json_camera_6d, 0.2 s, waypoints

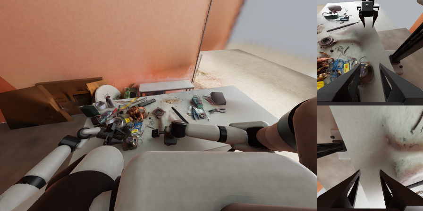R 61 228 614, -10 69 71, 1 -72 70, 49. L -214 197 570, 84 38 39, 0 72 -70, 46. Base. Camera 691, 1 -70 -72
{"right": {"position": [0.061, 0.228, 0.614], "rotation": [-0.995, -0.074, -0.067, 0.006, -0.718, 0.696], "gripper": 0.049}, "left": {"position": [-0.214, 0.197, 0.570], "rotation": [0.550, -0.583, -0.598, 0.000, 0.716, -0.698], "gripper": 0.046}, "base": [0.000, 0.000, 0.000]}

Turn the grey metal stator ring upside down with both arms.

{"right": {"position": [0.061, 0.228, 0.614], "rotation": [-0.995, -0.074, -0.067, 0.006, -0.718, 0.696], "gripper": 0.049}, "left": {"position": [-0.214, 0.197, 0.570], "rotation": [0.548, -0.584, -0.599, 0.000, 0.716, -0.698], "gripper": 0.048}, "base": [0.009, 0.003, -0.005]}
